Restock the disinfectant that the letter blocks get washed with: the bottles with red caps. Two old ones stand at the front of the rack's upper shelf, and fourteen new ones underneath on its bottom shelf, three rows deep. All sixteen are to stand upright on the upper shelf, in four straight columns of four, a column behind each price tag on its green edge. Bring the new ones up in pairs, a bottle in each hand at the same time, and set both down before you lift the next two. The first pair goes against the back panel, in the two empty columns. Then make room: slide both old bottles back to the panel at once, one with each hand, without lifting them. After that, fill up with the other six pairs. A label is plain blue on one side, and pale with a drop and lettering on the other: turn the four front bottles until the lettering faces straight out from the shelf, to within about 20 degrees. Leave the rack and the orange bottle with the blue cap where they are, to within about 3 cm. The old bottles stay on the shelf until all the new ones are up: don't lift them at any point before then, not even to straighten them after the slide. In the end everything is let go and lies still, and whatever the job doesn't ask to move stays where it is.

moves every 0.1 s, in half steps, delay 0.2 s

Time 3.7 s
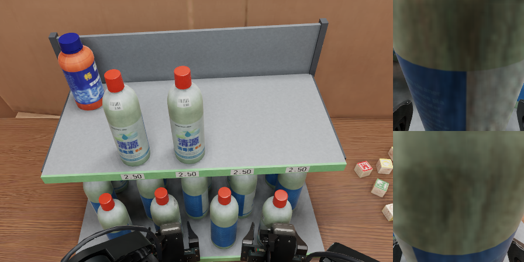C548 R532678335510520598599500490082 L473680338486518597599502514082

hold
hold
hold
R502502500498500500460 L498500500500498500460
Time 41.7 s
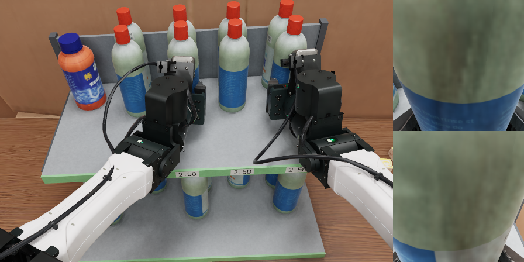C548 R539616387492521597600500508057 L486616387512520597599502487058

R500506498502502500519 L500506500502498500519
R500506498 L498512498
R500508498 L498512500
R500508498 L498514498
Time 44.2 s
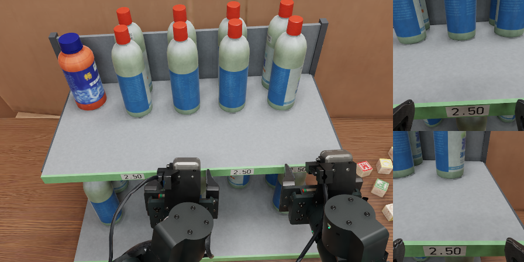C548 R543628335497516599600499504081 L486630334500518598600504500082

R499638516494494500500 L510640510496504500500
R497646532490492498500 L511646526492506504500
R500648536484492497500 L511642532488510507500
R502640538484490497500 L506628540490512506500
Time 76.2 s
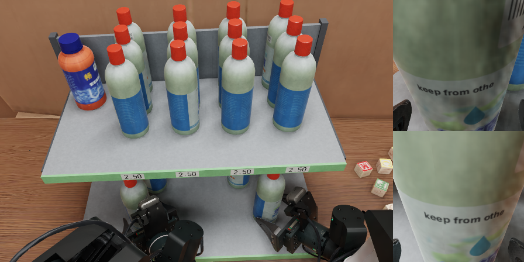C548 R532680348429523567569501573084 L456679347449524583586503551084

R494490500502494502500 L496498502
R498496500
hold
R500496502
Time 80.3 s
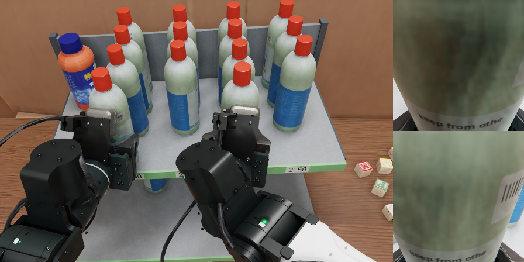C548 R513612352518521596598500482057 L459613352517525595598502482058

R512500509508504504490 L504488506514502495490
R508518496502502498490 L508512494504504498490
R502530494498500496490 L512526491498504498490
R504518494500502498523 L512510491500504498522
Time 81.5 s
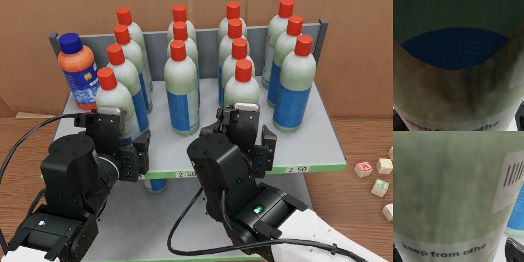C548 R513617355517521596598499483078 L459618354517525595598502482078

R506498498 L502492496
R504496498 L500494496
R502494498
R502494498
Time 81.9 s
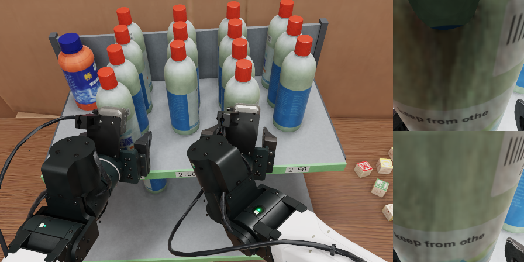C548 R514618355518521596598499482078 L459616354518523596598501482078

R502494498
R502496498
R502496498
R502496498
R500494498
R500496500
hold
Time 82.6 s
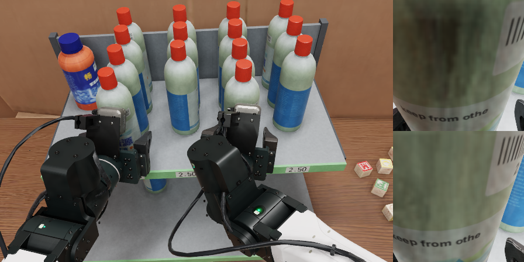C548 R514617354518521596598499481078 L459617354518523596598501482078

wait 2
R499496470502504502500 L493500474
R499494440504508502500 L486500449500498500500
R494512404504502502500 L478514411502494500500
R491530388506498502500 L477530391504490500500
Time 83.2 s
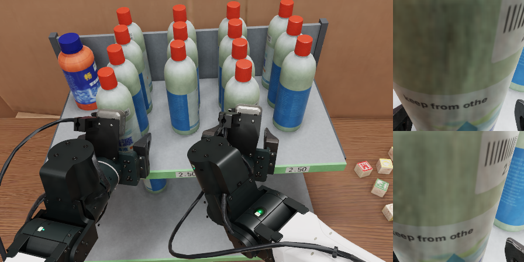C548 R514617351519521596598499481078 L459617350518524596598501482078

R491566402504490498505 L481566401504490500505
R492590424502486496505 L484588419506490500505
R498620462500486492500 L492622460504492500505
R497638488500484490500 L499640488502496500500
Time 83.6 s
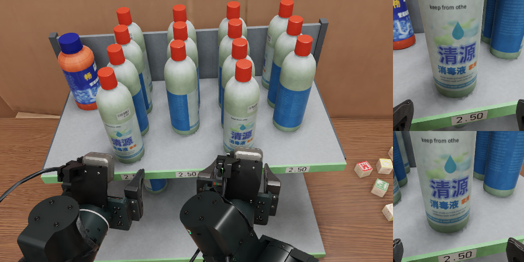C548 R512625334513518598599501487083 L457625332517518597598501483083

R499642514497486488500 L503644514
R495648530491484482500 L505648528488500505500
R496642546489484480505 L504638540486502507500
R494632552491484482505 L504630544484504507500
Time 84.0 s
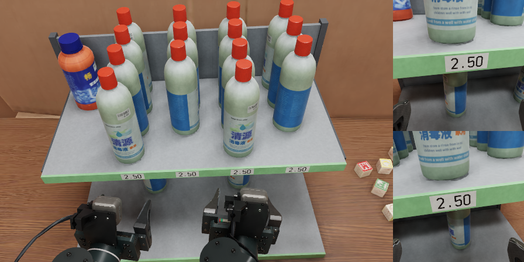C548 R513644334508513599599506492083 L458643332517510598599499483085

R493626564489482484500 L505626556482506507500
R491626572487482485500 L505620566482508509500
R494618592485482487500 L504612592482510509500
R491606613488482491500 L506588620486512507500
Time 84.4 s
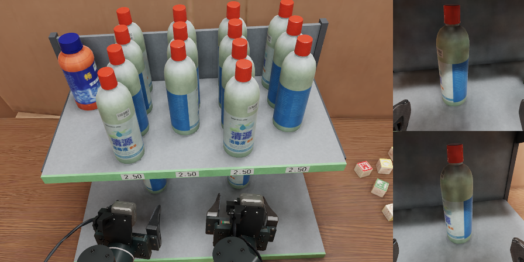C548 R515661344505513599600504494088 L459664341517516597599499483085

R491572615492488496500 L502558622494508504500
R495554600494492498500 L497540608496506504505
R489532563496492498500 L497524566498504504500
R488524535496492498500 L496516536
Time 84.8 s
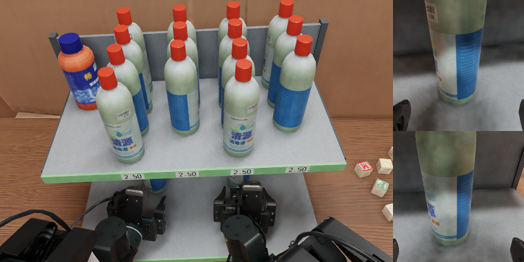C548 R518675360505519598600501495088 L459675359519522596598499481088

R485520517496492496500 L497514514
R487518513498492496500 L495514512
R489518513498494496500 L495514512
R489520513496494496500 L495514512
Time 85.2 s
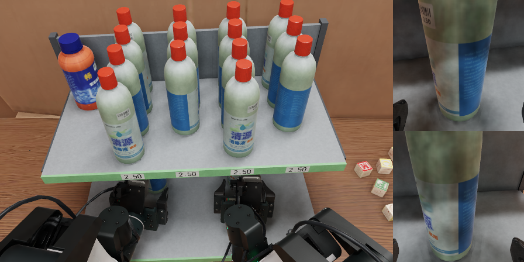C548 R518675363504519598600501496088 L459676362520522596598500480090

R492514510 L496512508
R494504506 L498506506
R498504502 L498504504
hold
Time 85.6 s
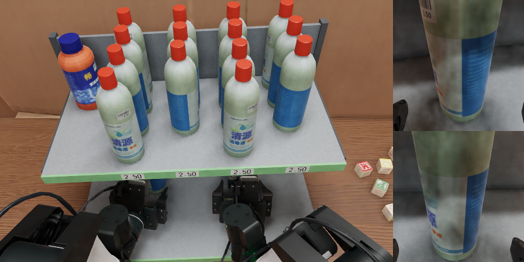C548 R517677364502520598600500498088 L459677363520523595598501480090

hold
hold
hold
hold
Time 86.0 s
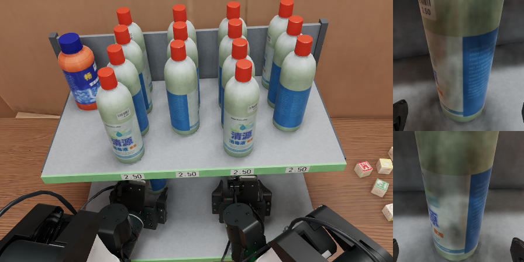C548 R516678364501520598600500499088 L459678363520524595598501479090

R499502518 L503500516
R498506534500498500500 L506504534
R498506550 L508504550
R499504556 L511504556
R498500552500498500494 L510500550500500500492
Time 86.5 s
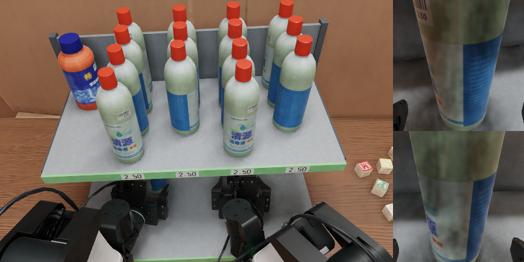C548 R517679371502521598600499498088 L460678369520524595598501479090

R500496544502500500494 L510498542500500500492
R499498524 L505500524
R498502508 L502500510
R496504500
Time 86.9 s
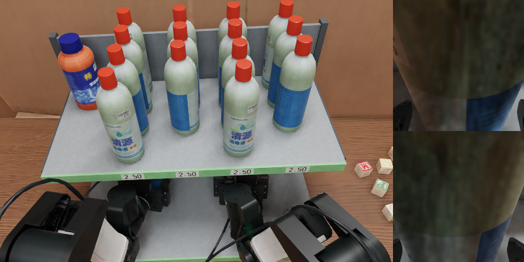C548 R517678377502520598600500498082 L461678376520524595598501479082

R496502500
hold
hold
hold
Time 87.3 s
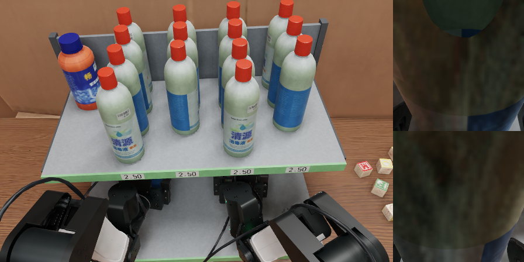C548 R517679378502520598600499498082 L461678376520524595598501479082

hold
R498500500500498500460 L502500500500500500460
R498502498500498500460 L502500500500500500460
R498502498500500500460 L502500500500500500460
R498500498500500500460 L500500500500500500460
R498500498500500502460 L500500500500500500460
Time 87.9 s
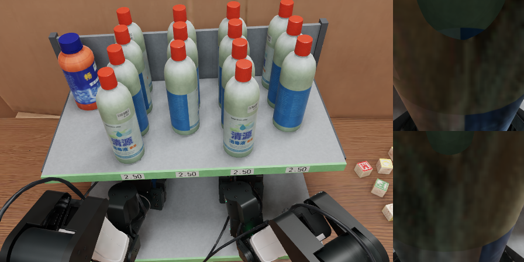C548 R517679378502520598600499498057 L461678376520524595598501479058

R498500498500498502460 L500500500500500500460
R492456504508498506490 L490456508510492498490
R484412511516496509490 L481412517520484495490
R483416487516480509490 L466418492520456493490
R484422463516466507490 L450424466522428491490
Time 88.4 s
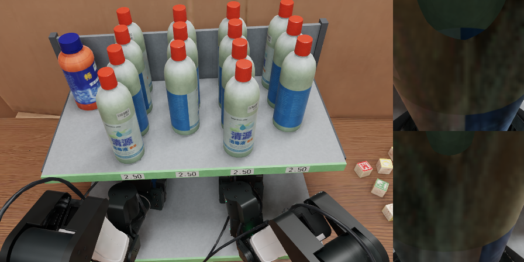C548 R517679378502520598600499498057 L461678376520525595598501480058

R489426438516456507490 L449430438522414489490
R497426434516454505490 L454432422521410487490
R501428432516454505490 L452432412523408485490
R501428428518452505490 L450434406525406483490
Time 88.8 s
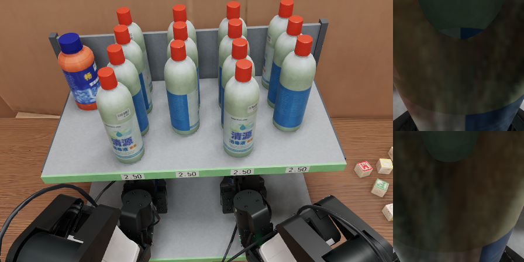C548 R516678368480521596598500520057 L458678367485525596599503515058

R502430424518452505490 L451434402531406481490
R504432422518452503490 L453432398535408480490
R509432432518460503490 L462430410533422486490
R513430439518466505490 L471426425534436492490
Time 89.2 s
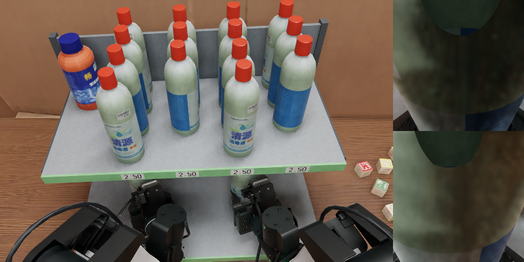C548 R520678356461522589591500540057 L456678353451525584587505549058

R512452461516480505490 L486450457528462495490
R511474481512494503490 L497474484522484493490
R503490488508498502490 L498490498516494493490
R501508488502500500490 L496504500506498496490
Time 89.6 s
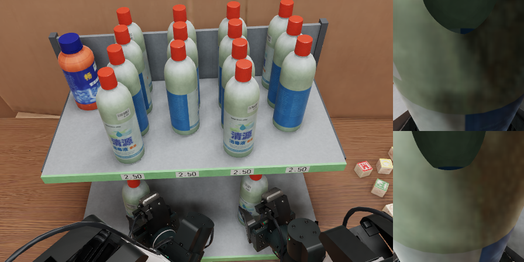C548 R522678350453521585587501548057 L455678346440524576579505561058

R501502488502500500540 L492500496504496498540
R501502488500502500540 L494498494504498500540
R504502490498502500532 L496498494504498500531
R506504490 L496500494
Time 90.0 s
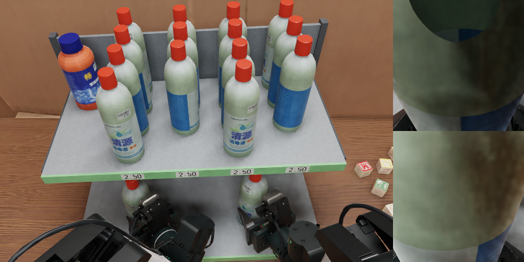C548 R522678350452519586587500549094 L456678347441524577580502560095

R506502490 L494502492
R506502490 L494502492
R504502490 L494502492
R525498487500524500500 L515508485490522506500
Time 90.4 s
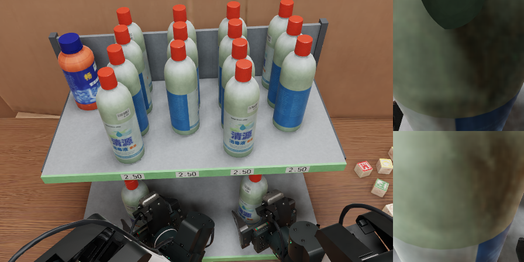C548 R522679349452521586587500549097 L456678347441523577580501560097

R549494486502546500500 L533516480482546511500
R551488486504566502500 L545516480481576513500
R550480490506580504500 L555506487486600511500
R538472492508582506500 L553496488490612510500
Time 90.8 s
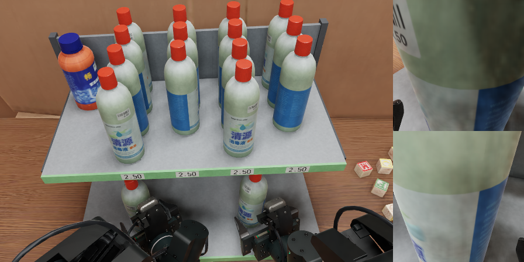C548 R524681345468523592594499533097 L458679344458523588590499543097

R538470492510584506500 L551494486494616510500
R532468499512584509500 L551486484498618506500
R522458507519584513500 L557480479502620502500
R517454511521582517500 L553474480508618500500
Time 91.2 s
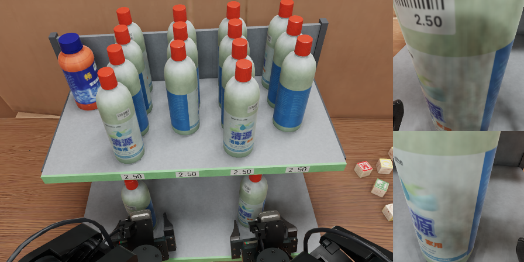C548 R524683341500525597600496501097 L456680342501526596600502499097

R512454509523580519500 L551468478512618497500
R507456516525574519500 L541472486514610497500
R501456520527570519500 L534470496516602497500
R503468530521554513487 L531466521516578495487
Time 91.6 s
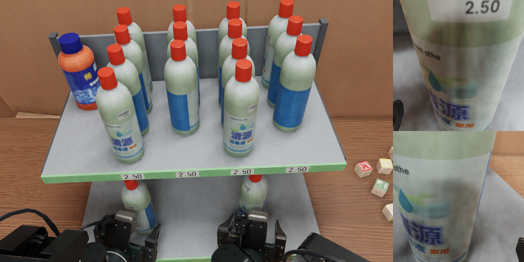C548 R523681342529524593596495472097 L455682342537529588593499462097

R504478538516540509487 L526474533512556497487
R505482530514524507493 L523478521510536498493
R503484518514516507500 L514482507510522498500
R508486510510512504500 L512486497508516498500
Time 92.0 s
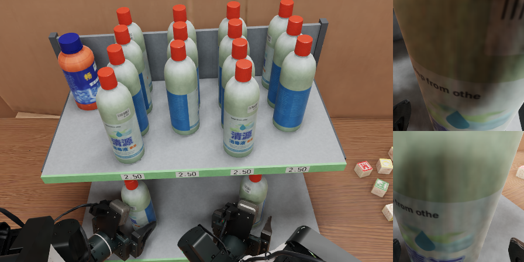C548 R521680347546523586588496453084 L456680348560526575578499438084

R508488510508510502500 L508488500506512498500
R506490510508508502500 L504484502506508500500
R506490510508508500500 L502484504506508500500
R504492508506506500500 L502488502504506500500
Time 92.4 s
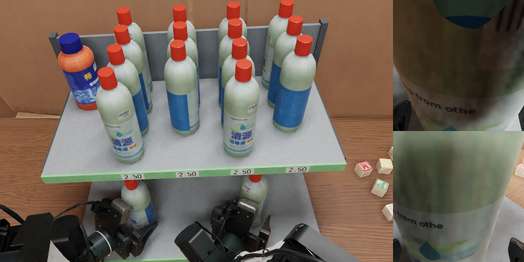C548 R522679347548522585587498451084 L457680347563525573576499435084

R502492506504504500500 L502488502
R502494504 L502492500
L500492502
L498492502
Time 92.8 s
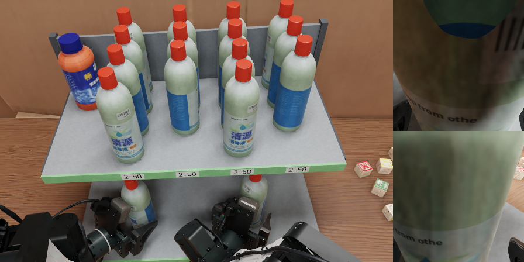C548 R522678348550520584586499449084 L458679347565525572574499433084

L498492502
L500492502
L500496502
hold
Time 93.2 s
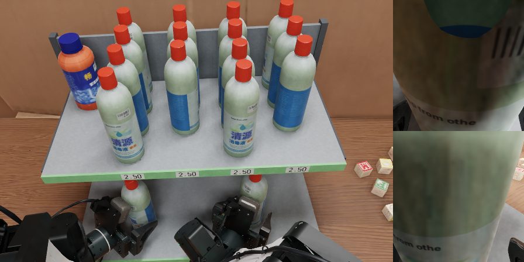C548 R523678348550520584586499449084 L458678347565524572574500433084

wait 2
R498502506
R497502514
R497502512498500500460 L500500500500500500460
R496502508498498498460 L500500500500498500460
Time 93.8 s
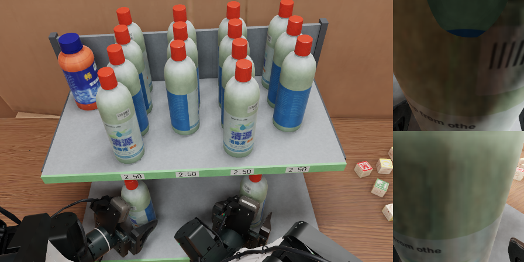C548 R523678349551519584586500448084 L458678347565524572574500433084

R494502502498498500460 L500500500500498500460
R496502502498498498460 L498500500500498500460
R496502500498498498460 L498500500500498500460
R496502500498498498460 L498500500500498500460
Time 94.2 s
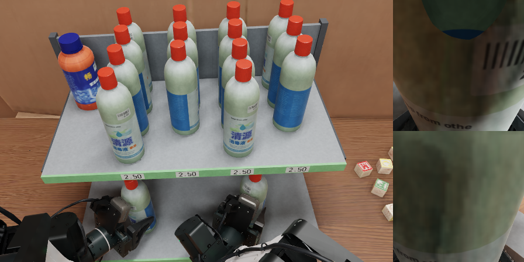C548 R523678350551519584586500448058 L458678347565524572574500433057

R502466498506506500490 L498472504506500500490
R506428496516512501490 L498442508514502499490
R513434469516508501490 L509448486512496499490
R519440441518504503490 L520458463514490499490
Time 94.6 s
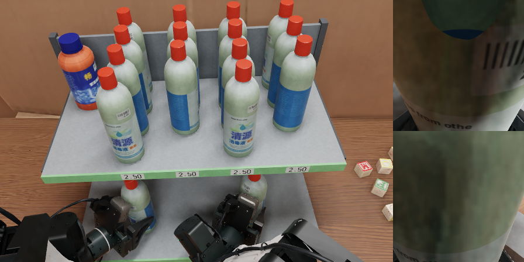C548 R522678350552520583585498448058 L457678347564525572575499434057

R528440417518498503490 L533472438508484498490
R528438403518492503490 L545480428502482496490
R530420405518486503490 L543452440504476494490
R530402415516484503490 L538426458510468494490
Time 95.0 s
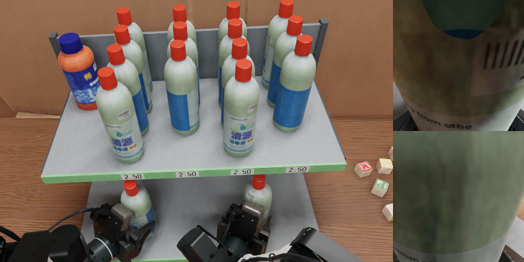C548 R526677337546521586588495453058 L463674336558524578580502440057

R529382433514482501490 L529398477514462491490
R525376445510480502490 L522386489514456489490
R522370457508474500490 L510368496515448487490
R520368463506468500490 L506350500517444485490
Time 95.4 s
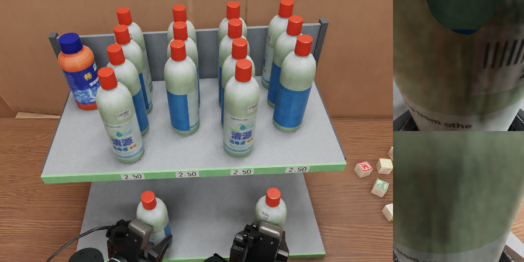C548 R530663327534520592594499465058 L472665327549526583586501449057

R519358471506462500490 L502316508521438481490
R517350479506456500490 L500284510525434477490
R513340487508450502490 L500270506525430475490
R508330494510446504490 L496274502523430473490
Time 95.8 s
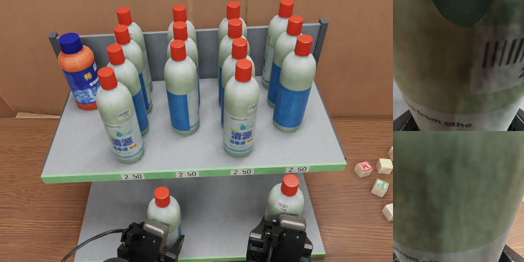C548 R534643323515521597599498485057 L479648323531527591594503467057

R496306504514442509490 L496284508519430475490
R490284508521440515490 L499298516515430477490
R491296522525444513490 L506326534513438481490
R489316533527448511490 L510346548515448483490
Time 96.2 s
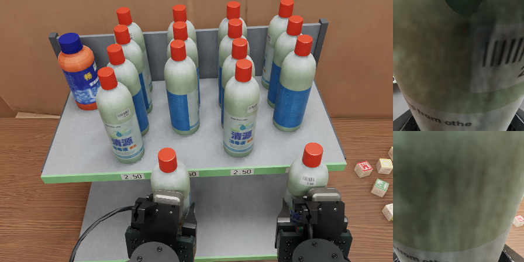C548 R540621326496523597600498504057 L484619324507524597600503492057

R489360559522458507490 L506386578513458487490
R488398583518466505490 L505420602510468492490
R480428597518476505490 L490454621506478496490
R479434599520486505490 L482468627508488496490
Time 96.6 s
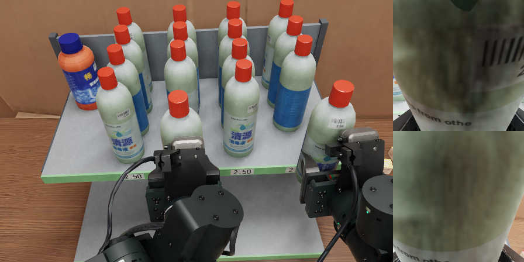C548 R543608338486520597599499515057 L488606334491522597600501509057

R477444573522490505490 L481486599508496496490
R482450551524492507490 L483498573508498496490
R489464521520494507490 L496518540504500500490
R494482504514496505490 L503540522498502504490
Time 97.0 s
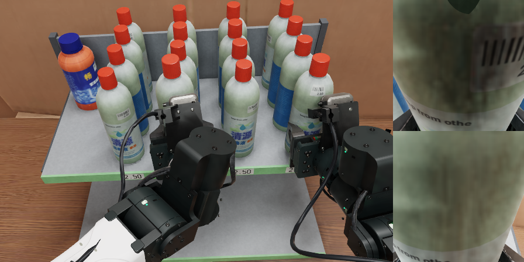C548 R541614354482522596598499518057 L484607352484520597599497517057

R492504492504496504490 L510558510490504510490
R487524489498496502490 L516560507488506511490
R488510491500496502522 L512532505494504506523
R490506490502496502522 L508510504498502502523
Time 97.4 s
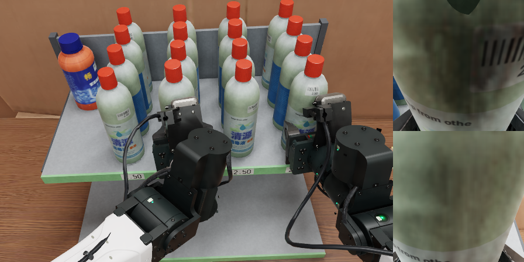C548 R541616356482521596598499518059 L485616354485524596599501515059

R494506490502496502518 L506506502500502502518
R494510490 L504510502
R493514488 L504510502
R491514488 L504514500496502504500
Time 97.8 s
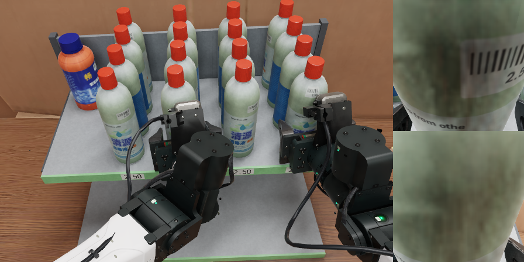C548 R541615356482519597598499518078 L485615354486522596599499515079

R493508488 L504514500496502504500
R494498490 L502514502
R494492492 L502514502
R494492494 L504512500
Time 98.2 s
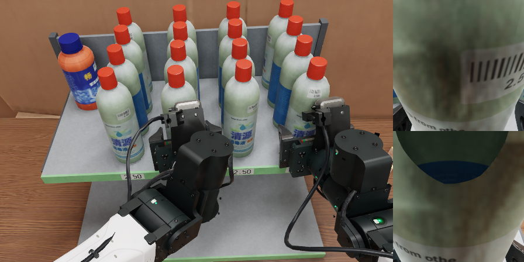C548 R541618356482521596598499518078 L485615354486522596599500515079

R494496496 L504512500
R496500498 L502510502
L502510502
L502508502
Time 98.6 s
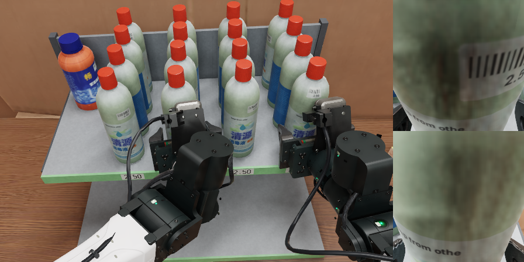C548 R540617355481520596598499519078 L485615354486523596599501515079

L502508502
L502506502
hold
hold
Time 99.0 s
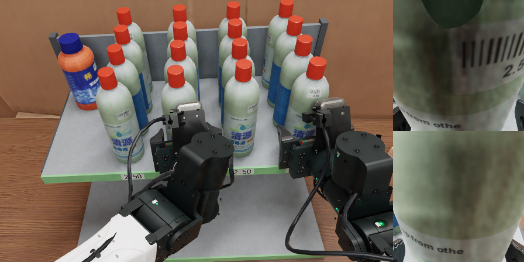C548 R540617355481520596598499519078 L486616354486523596599501514079

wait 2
R509500480500504500500 L499496476500496500500
R518500459500506500500 L498496454502492498500
R527492429500514502500 L498486424506496496500
R536490412498524502500 L495468402510498492500
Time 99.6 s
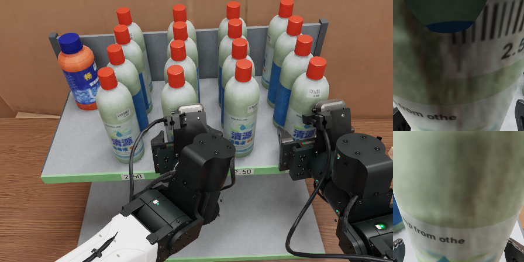C548 R541617352481519596598499520078 L487619352486526595599505514079

R535486400500532502508 L489448388511504487507
R535482398502538502508 L485442387511508485507
R518486413500530500507 L483450403509508488508
R507488430498520500500 L486458419508508490505
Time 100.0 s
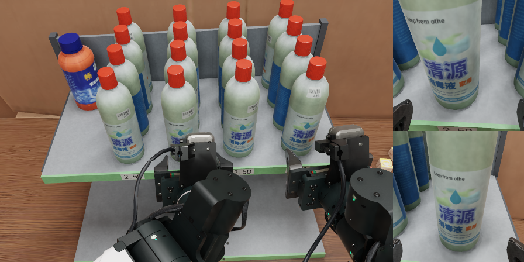C548 R541614334487519597599500513085 L489618335493527596600506506085

R510498463498516498500 L486470453508502490500
R516498489500516500500 L485478477508498490500
R520502503498514500500 L484482493506494492500
R514504503498510498500 L486482495506494492500
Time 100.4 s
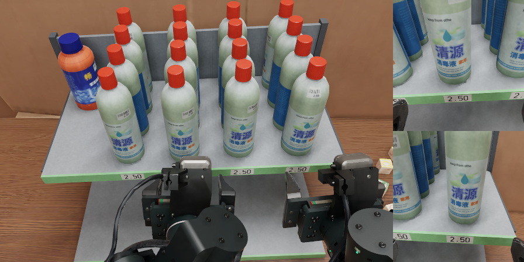C548 R540612325491518598600500509089 L489615326499526597600505500090

R512504503498508498500 L488480495506494492500
R512506503498508498500 L488480495506494492500
R508506504496506498500 L488482497506496494500
R504504504 L490486496504496496500
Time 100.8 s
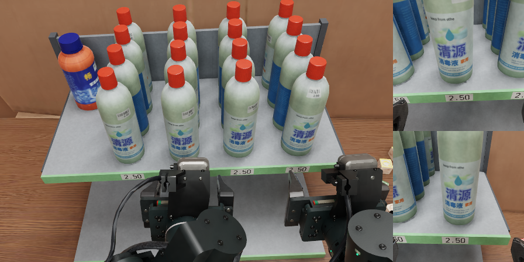C548 R542612325494518598600500506089 L488614325498525597600504501090

L496492498
R500494502
R500490500
R500490500
